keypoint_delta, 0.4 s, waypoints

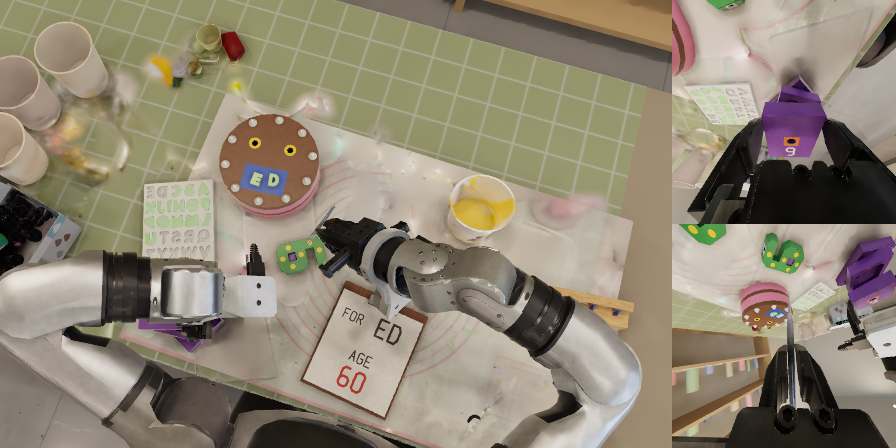R -12 763 193, -63 63 46, -70 -21 -68, 8. L -175 834 116, -19 98 2, 0 2 -100, 60. Camera 924, 0 97 25, 100 0 0

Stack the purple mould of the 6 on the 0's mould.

R500500500494498495506501506 L498504499496498533496501452
